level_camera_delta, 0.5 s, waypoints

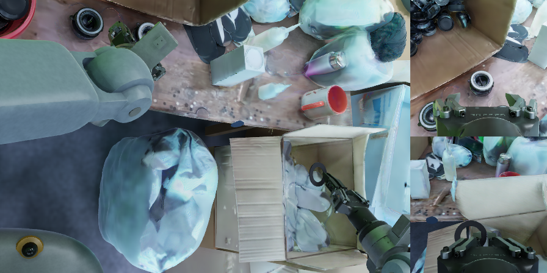R 802 716 50, 4 71 70, 100 -1 -5, 11. L 324 754 299, 43 75 50, 76 -1 -65, 81. Camera 858, 53 84 14, 85 -53 0

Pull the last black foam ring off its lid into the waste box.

R568536474501517501489 L501499500500499500501
